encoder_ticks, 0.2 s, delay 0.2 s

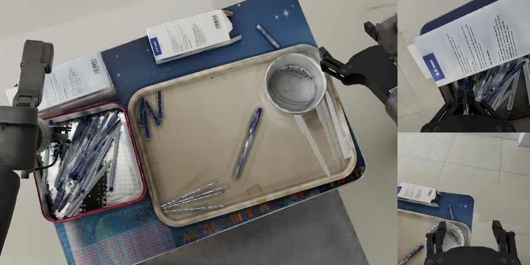R joints -35 9 2 -121 4 29 6, 366 -242 204, 82 8 -57, 11 -99 3, 72. L joints -35 40 60 -78 -67 61 17, 434 241 81, 18 -2 -98, -44 -90 -7, 6. Camera 186 73 1151, 14 -6 -99, -38 -93 0
1653,2153,2074,676,2089,2381,2115,72,1654,2505,2733,1163,1286,2741,2242,6

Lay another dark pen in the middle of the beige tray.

1653,2153,2074,676,2089,2381,2115,72,1657,2498,2733,1151,1281,2743,2255,0
